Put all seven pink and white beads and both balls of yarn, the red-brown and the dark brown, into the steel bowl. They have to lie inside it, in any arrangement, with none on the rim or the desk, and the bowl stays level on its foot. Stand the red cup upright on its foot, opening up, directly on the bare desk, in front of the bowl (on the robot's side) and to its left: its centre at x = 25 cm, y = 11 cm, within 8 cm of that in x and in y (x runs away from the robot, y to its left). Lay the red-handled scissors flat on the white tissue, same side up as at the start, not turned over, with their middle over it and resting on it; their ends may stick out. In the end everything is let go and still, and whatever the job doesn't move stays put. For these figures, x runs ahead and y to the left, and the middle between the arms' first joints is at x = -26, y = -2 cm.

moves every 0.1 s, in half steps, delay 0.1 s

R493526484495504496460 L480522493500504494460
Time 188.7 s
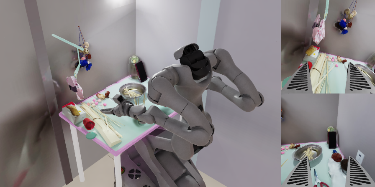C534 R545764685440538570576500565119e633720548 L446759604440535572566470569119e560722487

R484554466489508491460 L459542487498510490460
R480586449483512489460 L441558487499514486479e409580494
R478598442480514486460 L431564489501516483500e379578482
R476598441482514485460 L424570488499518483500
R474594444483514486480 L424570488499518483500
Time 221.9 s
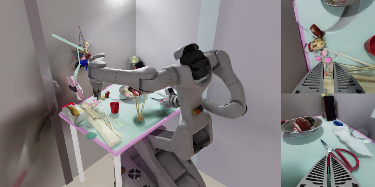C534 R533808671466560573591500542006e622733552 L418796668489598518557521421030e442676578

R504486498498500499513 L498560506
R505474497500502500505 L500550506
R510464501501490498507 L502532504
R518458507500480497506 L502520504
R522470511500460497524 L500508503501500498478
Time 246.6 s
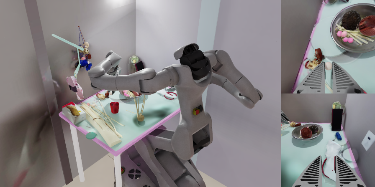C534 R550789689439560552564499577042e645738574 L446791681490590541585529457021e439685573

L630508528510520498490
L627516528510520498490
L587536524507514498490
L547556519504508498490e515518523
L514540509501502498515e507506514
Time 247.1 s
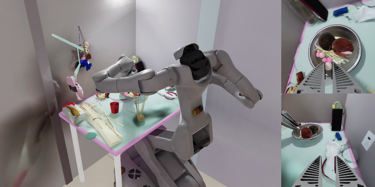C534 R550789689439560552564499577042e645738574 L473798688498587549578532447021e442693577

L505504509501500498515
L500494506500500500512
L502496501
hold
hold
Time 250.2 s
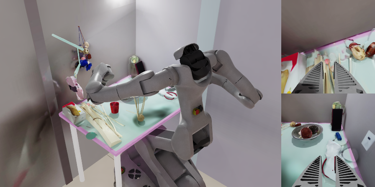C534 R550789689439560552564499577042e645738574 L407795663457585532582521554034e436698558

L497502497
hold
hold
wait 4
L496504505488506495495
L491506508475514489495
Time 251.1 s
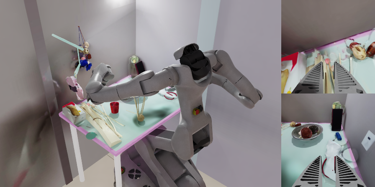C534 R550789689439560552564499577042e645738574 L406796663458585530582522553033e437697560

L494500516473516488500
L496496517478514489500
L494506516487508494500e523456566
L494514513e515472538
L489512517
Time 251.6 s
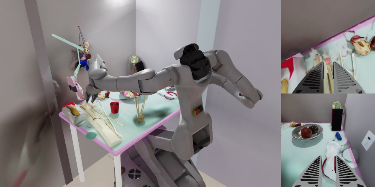C534 R550789689439560552564499577042e645738574 L404800664467593517588524540029e441688577

L491518511
L496520505
L499520504
L499518504
L500516503
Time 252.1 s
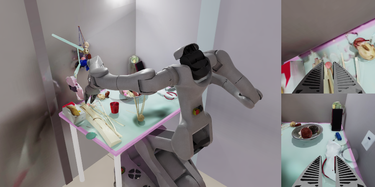C534 R550789689439560552564499577042e645738574 L402804666467593518588524540029e443688580

L499514502
L499512502
L502508501500500500478
L503506500500500500478e502492504
L503504500500500500489e502490504
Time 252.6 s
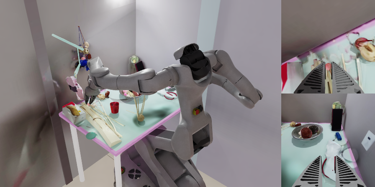C534 R550789689439560552564499577042e645738574 L401806667467592518588524541019e444689582

L504502498500500497489
L507502498500500497489
L505504497
L504504498
L504502498
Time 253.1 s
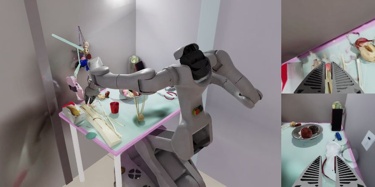C534 R550789689439560552564499577042e645738574 L401806667467593518588523541019e444688582

L504502498
L504502498
L504502498
L503502500
hold
hold
L504502498
L504502498
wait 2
L496500505502500504490
L492498509505500507490
L487494518509500508490
L482490521511498509490
L483478520511502512490
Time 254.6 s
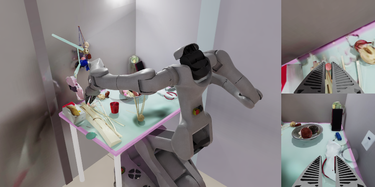C534 R550789689439560552564499577042e645738574 L400806669464591522587525541019e442688579

L490466518514504512490
L520452517511516509490
L547440516505528507490
L581444528503542505490
L604456540503548503490
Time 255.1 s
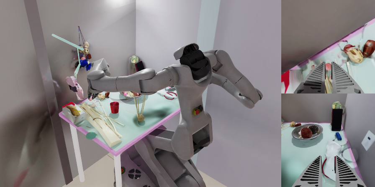C534 R550789689439560552564499577042e645738574 L410795675464586536593528526019e438687571

L620472543503550500490
L620476546504552498490e498500496
L622480547504552498490e502502504
L626488543501550498490
L629486545501550498490
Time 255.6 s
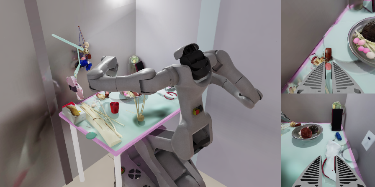C534 R550789689439560552564499577042e645738574 L439791684484586548596526487019e438685570

L627476551504550498490
L626480556507550498490
L621486557506550500490e521500541
L581514550506532500490e521520541
L546546539503514500490
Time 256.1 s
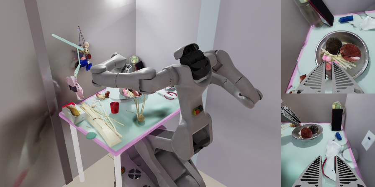C534 R550789689439560552564499577042e645738574 L470790695507585552582525449019e441682578

L517536520500506500514
L508506512501502498513
L498494509503500500511
L496494507
L496494507
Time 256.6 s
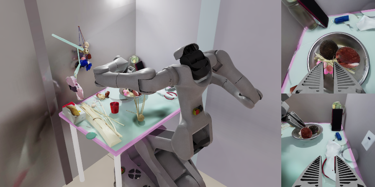C534 R550789689439560552564499577042e645738574 L474796697510585552580524445030e444686582

L496494507
L496494507
L496496505
L497498503
hold
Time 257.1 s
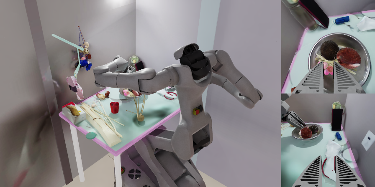C534 R550789689439560552564499577042e645738574 L474796698510585552580525445030e443685582

hold
L493472486
L488444471499500502500
L449458452491500505500
L412484440484500510500
L392502436481500513500
L390506442481500513500e493478481
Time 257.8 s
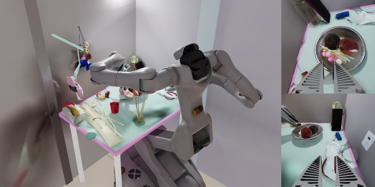C534 R550789689439560552564499577042e645738574 L460789687505589545578524442030e440677576

L390508442481500513500e494484485
L394514437480500512500
L392514439481500510500
L393506447483500511500
L397506448483500511500
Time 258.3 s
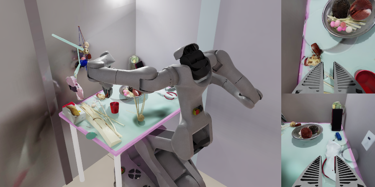C534 R550789689439560552564499577042e645738574 L435793673496595530575522438030e440673574

L403506450484502510500
L423506461486502507500e502504504
L439504470489500507500e502508504
L474510481493500502500
L495508491
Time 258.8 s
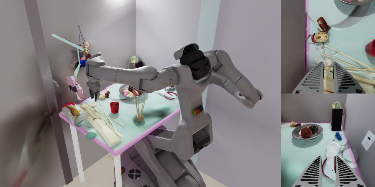C534 R550789689439560552564499577042e645738574 L414794663489598518573521435030e440671575

L504504495
L502504494
L504504495
L504504495
L503502497
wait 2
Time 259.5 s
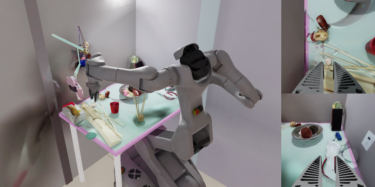C534 R550789689439560552564499577042e645738574 L414795662489598518573520435030e441672575

hold
L496528502
L490554502
L491556505
L496548507
L498530509
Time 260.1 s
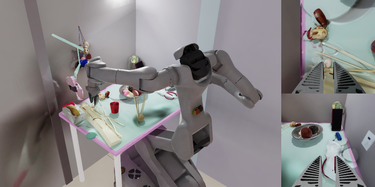C534 R550789689439560552564499577042e645738574 L412805663489598517573520435030e441676578

L499518507
L498506506502500501478
L498500506502500501478
L498498506502500501488
L497498503502500501488
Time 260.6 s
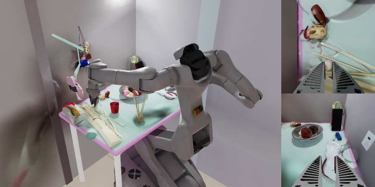C534 R550789689439560552564499577042e645738574 L413807663489598517573520435022e442679579

L497498503500500500488
L497498503
L499498504
hold
hold
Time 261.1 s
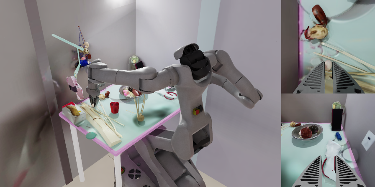C534 R550789689439560552564499577042e645738574 L412807663489598518573520435022e442678579

hold
L506478505503500500490
L511456509
L528428516506504502490
L549412523510508503490
L579432540512514505490
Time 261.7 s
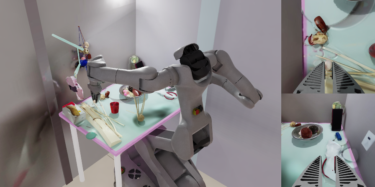C534 R550789689439560552564499577042e645738574 L417797666489597521571523433022e441674578

L600462552509516505490
L617484556505516504490
L620490559503518505490e521518544
L624494557503518505490e525524547
L625502550502518504490
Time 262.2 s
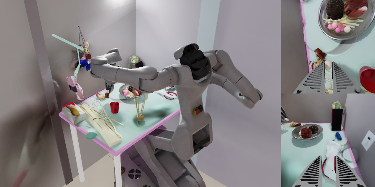C534 R550789689439560552564499577042e645738574 L443788681488595530559531426022e444671582

L623498556503518505490
L622492560505518507490
L622492560505518507490
L619492560505518507490
L620492562505518507490
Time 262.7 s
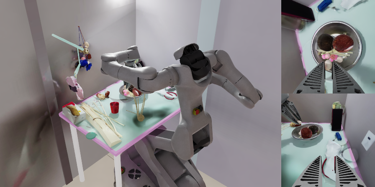C534 R550789689439560552564499577042e645738574 L473786695488593535545536419022e455674596

L620490562505518507490
L594518553503514505490
L569548542502512504490
L538568524502506501490
L517570514
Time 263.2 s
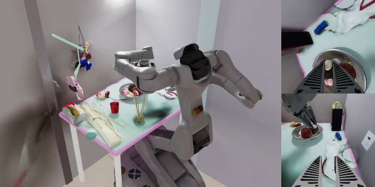C534 R550789689439560552564499577042e645738574 L495791708489591539534541415022e471678608

L503546503498500499514
L503518500497500500513
L500502500499500502510
hold
hold
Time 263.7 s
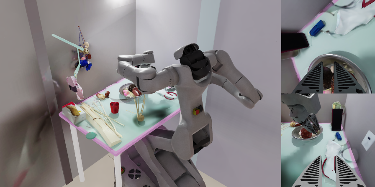C534 R550789689439560552564499577042e645738574 L497798709489591539534540415032e475683610

hold
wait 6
L501470496
L502438491
L485418474504498495500
L468414457508496494500
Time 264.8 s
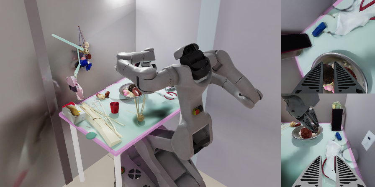C534 R550789689439560552564499577042e645738574 L497790708489591540533541415032e471679607

L435440438511492491500
L415468424513488487500
L406486416513488487500
L412492416512488486500
L430492431510490488500
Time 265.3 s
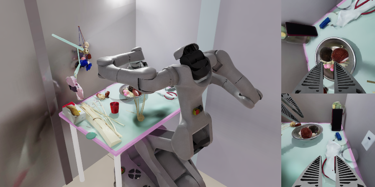C534 R550789689439560552564499577042e645738574 L481778692494587549541547422032e447677587

L446494447508492491500
L473498470504496493500
L492500488
L504500498
L506502500
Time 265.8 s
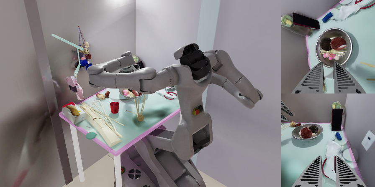C534 R550789689439560552564499577042e645738574 L471777683496585553547549426032e438679570

L506502500
L506500500
hold
hold
hold
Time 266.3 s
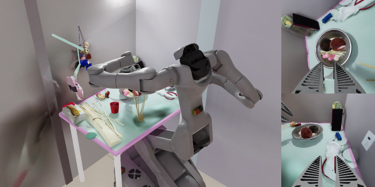C534 R550789689439560552564499577042e645738574 L472777683497585553547548426032e438679570

hold
hold
hold
hold
hold
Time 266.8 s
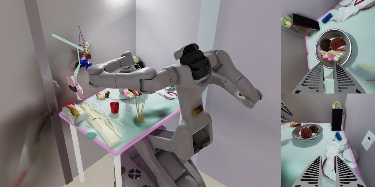C534 R550789689439560552564499577042e645738574 L472777683497585553547548426032e438679570

hold
hold
hold
hold
hold
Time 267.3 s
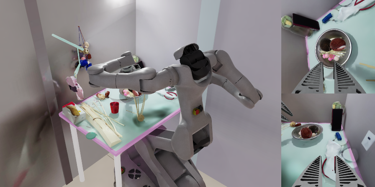C534 R550789689439560552564499577042e645738574 L472777683497585553547548426032e438679570

done
